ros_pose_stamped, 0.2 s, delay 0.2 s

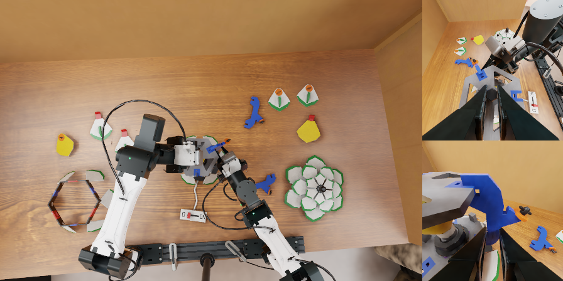R 353 -72 162, 86 43 -26, 45 -89 2, 19. L 332 1 253, -4 -77 -63, -100 5 0, 16. Camera 271 -28 1115, 12 -2 -99, -4 -100 1
right_pose: {position: {x: 0.3527, y: -0.0719, z: 0.1622}, orientation: {x: -0.770, y: -0.190, z: -0.594, w: 0.135}}
right_gripper: {position: 0.0192}
left_pose: {position: {x: 0.3324, y: 0.0010, z: 0.2527}, orientation: {x: 0.622, y: -0.656, z: 0.295, w: 0.310}}
left_gripper: {position: 0.0158}

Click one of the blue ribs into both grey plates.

right_pose: {position: {x: 0.3411, y: -0.0450, z: 0.1682}, orientation: {x: -0.749, y: -0.236, z: -0.590, w: 0.189}}
right_gripper: {position: 0.0000}
left_pose: {position: {x: 0.3310, y: -0.0051, z: 0.2555}, orientation: {x: 0.613, y: -0.657, z: 0.302, w: 0.318}}
left_gripper: {position: 0.0000}
